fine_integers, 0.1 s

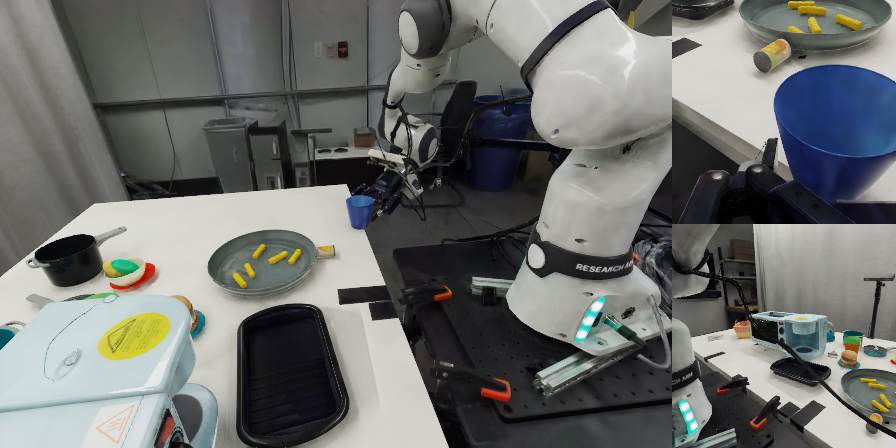R 251 -461 35, 74 53 -41, 58 -81 -1, 88. Camera 376 377 461, -6 -88 -47, -100 9 -4
25093,-46098,3451,-22783,-7229,-14656,8784

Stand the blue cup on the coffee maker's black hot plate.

24830,-45755,3755,-22900,-7259,-14595,8784
